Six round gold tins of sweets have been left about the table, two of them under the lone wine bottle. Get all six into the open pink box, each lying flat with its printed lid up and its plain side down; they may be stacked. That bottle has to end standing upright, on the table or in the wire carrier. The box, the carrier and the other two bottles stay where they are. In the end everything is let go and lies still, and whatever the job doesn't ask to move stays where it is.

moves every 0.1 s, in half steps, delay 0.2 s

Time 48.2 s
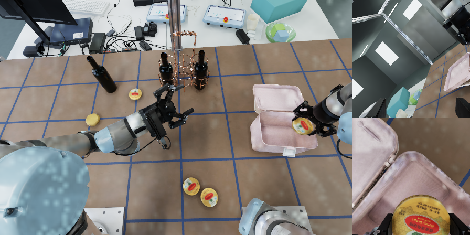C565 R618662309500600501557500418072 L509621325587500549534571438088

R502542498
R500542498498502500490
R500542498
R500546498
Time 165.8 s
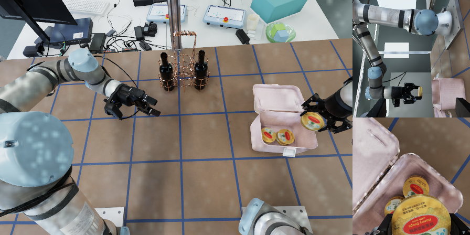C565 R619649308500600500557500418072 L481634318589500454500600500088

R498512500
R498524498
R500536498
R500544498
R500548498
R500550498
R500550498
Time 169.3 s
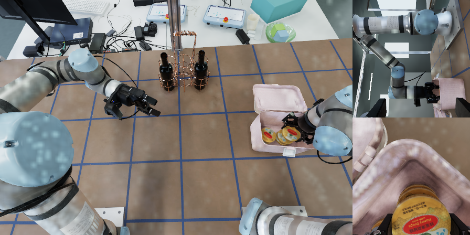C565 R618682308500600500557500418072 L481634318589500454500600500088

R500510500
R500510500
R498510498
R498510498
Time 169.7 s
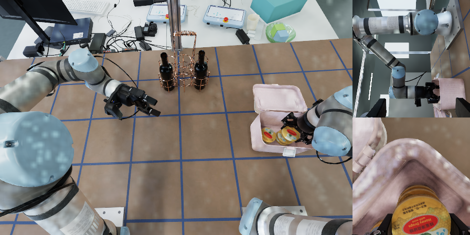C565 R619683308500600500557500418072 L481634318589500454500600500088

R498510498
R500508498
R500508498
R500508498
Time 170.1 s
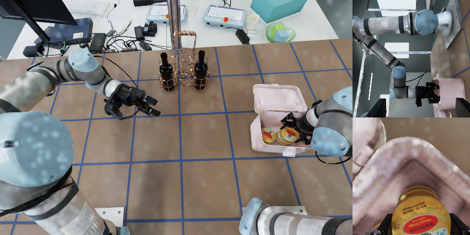C565 R618684308500600500557500418072 L481634318589500454500600500088

R500510498
R500510498
R500508498
R500506498
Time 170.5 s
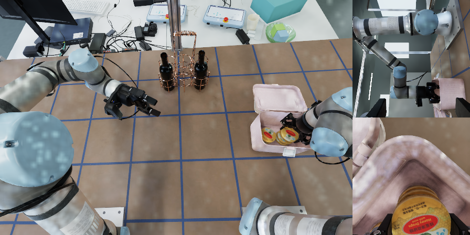C565 R618685308500600500557500418072 L481634318589500454500600500088

R500504498
hold
hold
hold
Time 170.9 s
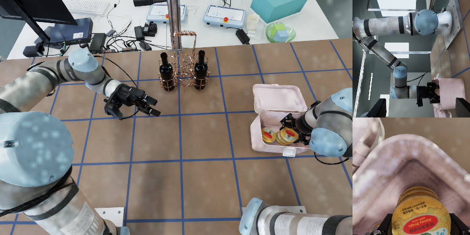C565 R618686308500600500557500418072 L481634318589500454500600500088

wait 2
R500500500500502500514
R500500502500502500510
R500500502500502500510
R500500502500500500510
R500500502500500500510
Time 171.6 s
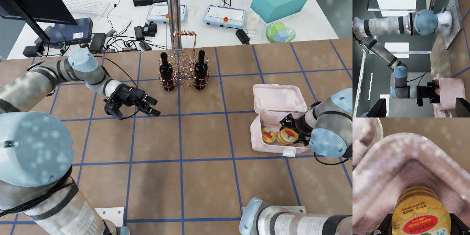C565 R618686307500600500557500418072 L481634318589500454500600500088

hold
hold
hold
hold
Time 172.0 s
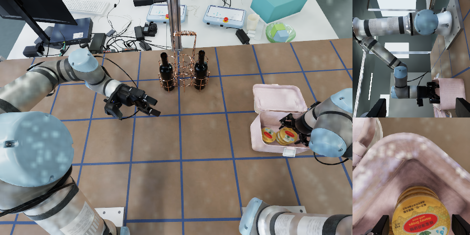C565 R618686307500600500556500417082 L481634318589500454500600500088

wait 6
R500488498
R500476498
R500464498
R500462500
R500458500
R500454502
R502452502
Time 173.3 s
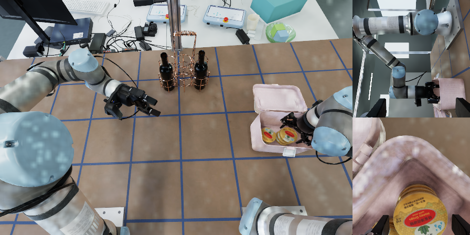C565 R618683307500600500557500418082 L481634318589500454500600500088

R502450502
R502460500
R500460500500500500506
R500458500500500500506
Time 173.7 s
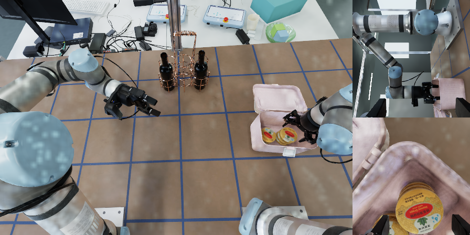C565 R618678308500600500557500418082 L481634318589500454500600500088

R500454500500500500506
R500450500500500500506
R500460500
R502460500
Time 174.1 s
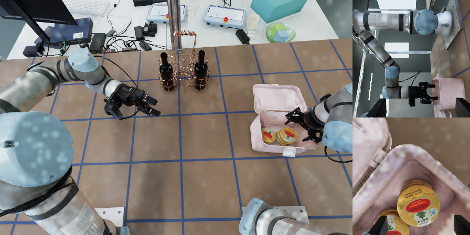C565 R618674307500600500557500418086 L481634318589500454500600500088

R502458500
R502454500
R502458500
R500468500
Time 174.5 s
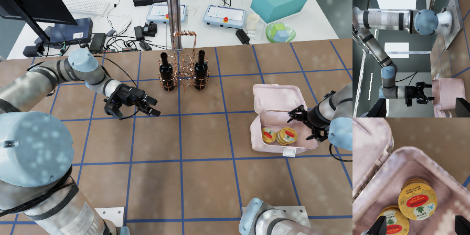C565 R618668307500600499557500418088 L481634318589500454500600500088

R500480500
R500488502
R500492502
R500496502
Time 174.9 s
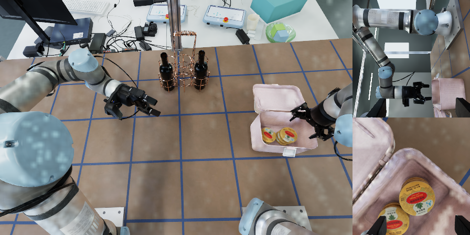C565 R618664307500600499557500418088 L481634318589500454500600500088

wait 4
R522490494
R576468474
R644438440
R704408401
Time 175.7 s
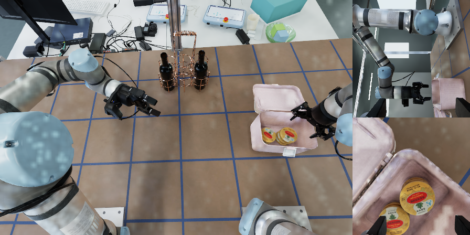C565 R619663307500600500557500418088 L481634318589500454500600500088

R676420411
R686408381
R672408371
R644418378
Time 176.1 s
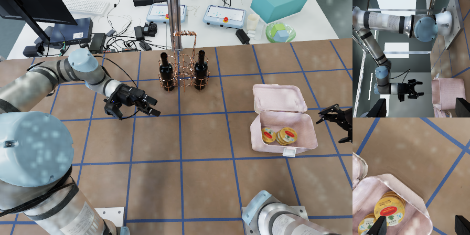C565 R639654299500600500557500418088 L481634318589500454500600500088

R602440406
R562462440
R532480466
R514492484
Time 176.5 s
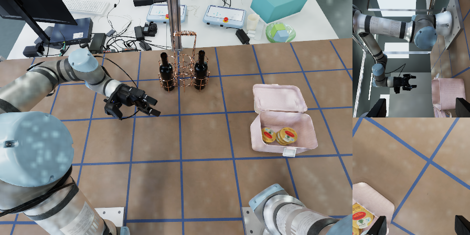C565 R656645285500600500557500418088 L481634318589500454500600500088

R506496492
R502500496
hold
hold
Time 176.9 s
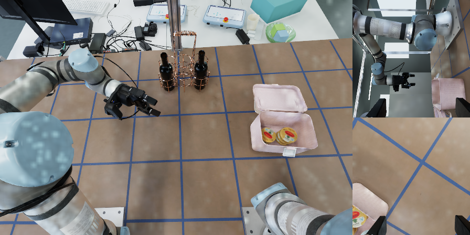C565 R659643282500600500557500418088 L481634318589500454500600500088

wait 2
L498502498502500498500
L496510496512504498500
L492524492526510494500
L486540488544516492500
L478560486562524488500
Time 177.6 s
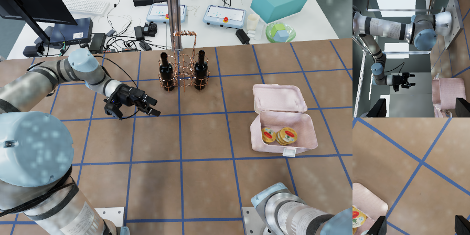C565 R659643282500600500557500418088 L481634318589500454500600501088

L470580486580534486500
L462598490596542482500
L452616498610552480500
L442632512620560480500
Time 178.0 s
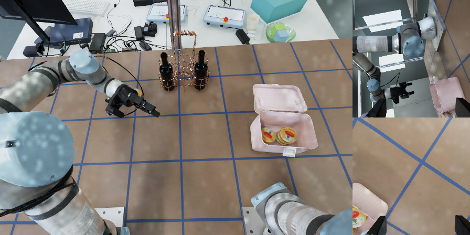C565 R659643282500600500557500418088 L479639316586507449504598520088

L432644528626570478500
L424652550632578480500
L414654572634586482500
L408652596634592484500
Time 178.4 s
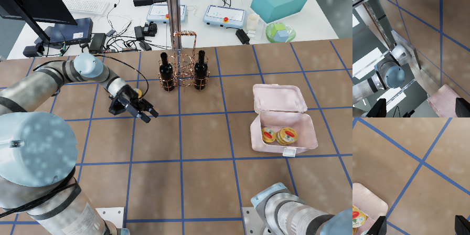C565 R659643282500600500557500418088 L472655316572531438524573564088

L402644620630598490500
L398632640626602494500
L395614658620604502500
L397592670614604508500
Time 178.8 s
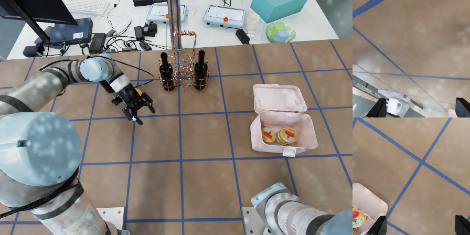C565 R659643282500600500557500418088 L461674326552562441555528578088

L399570676604600514500
L405548676596596520500
L411528670584588524500
L421510660574578526500
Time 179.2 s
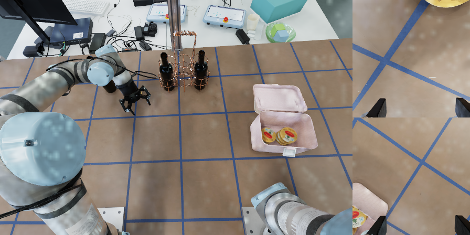C565 R659643282500600500557500418088 L449686345529587461585496553088

L432498644564568526500
L442490622552558524500
L454486598542546522500
L468488570530532516500
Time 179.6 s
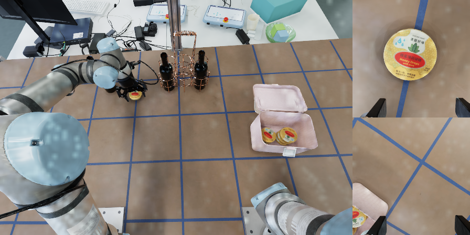C565 R659643282500600500557500418088 L439688365510598485598493520088

L480490546518520512500
L488496526510512506500
L494500512504506504500
L498500506
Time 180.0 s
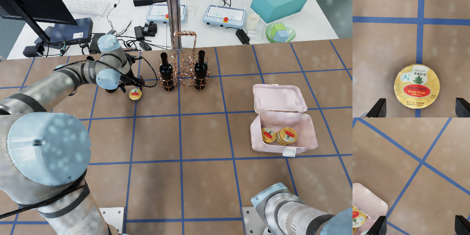C565 R659643282500600500557500418088 L434687374501600498600499504088

hold
hold
hold
hold
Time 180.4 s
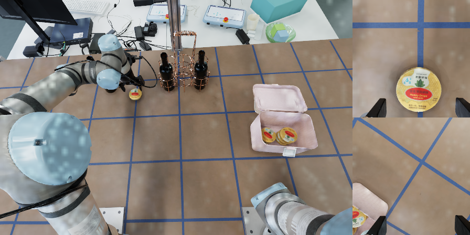C565 R659643282500600500557500418088 L434687375500600500600500502088

hold
L500512500
L500524500
L500536500
L500542500
L500544498
L500544498
L500540498
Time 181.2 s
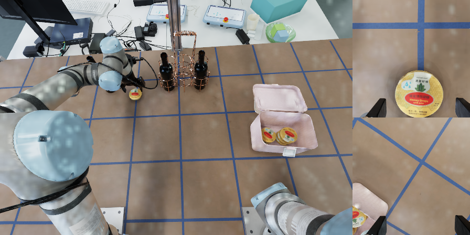C565 R659643282500600500557500418088 L434690376500600500600500502088

L500538498
L500534498
L500530496
L500526496
